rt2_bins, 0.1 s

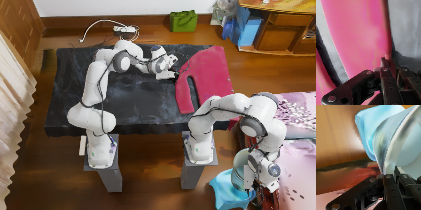R -261 -618 -54, 9 -2 -100, 98 -18 9, 5. L 480 -196 24, -11 -42 -90, 23 87 -44, 9. Camera -720 10 1599, 54 -4 -84, -5 -100 1

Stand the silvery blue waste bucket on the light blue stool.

0 128 128 119 128 128 128 255 128 128 128 128 128 128 255
